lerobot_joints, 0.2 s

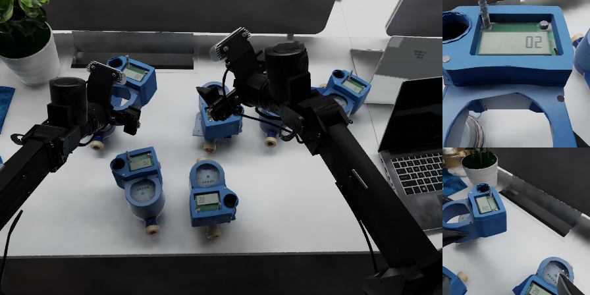R joints 29 106 111 -30 -19 -9, 465 1 320, 58 69 -44, 76 -66 -3, 81. L joints -7 95 74 -11 8 11, 496 217 188, 79 -25 -57, -34 -94 -6, 87. Camera -1 0 871, 50 -2 -87, 3 -100 4
{"right_j1.pos": 29.1, "right_j2.pos": 106.3, "right_j3.pos": 110.8, "right_j4.pos": -30.1, "right_j5.pos": -18.9, "right_j6.pos": -9.3, "right_grip.pos": 92, "left_j1.pos": -7.1, "left_j2.pos": 94.7, "left_j3.pos": 74.0, "left_j4.pos": -11.0, "left_j5.pos": 7.6, "left_j6.pos": 11.2, "left_grip.pos": 99}

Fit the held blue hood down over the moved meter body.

{"right_j1.pos": 28.8, "right_j2.pos": 105.1, "right_j3.pos": 110.5, "right_j4.pos": -31.8, "right_j5.pos": -17.5, "right_j6.pos": -8.2, "right_grip.pos": 92, "left_j1.pos": -4.5, "left_j2.pos": 96.2, "left_j3.pos": 73.2, "left_j4.pos": -8.6, "left_j5.pos": 4.7, "left_j6.pos": 7.7, "left_grip.pos": 75}
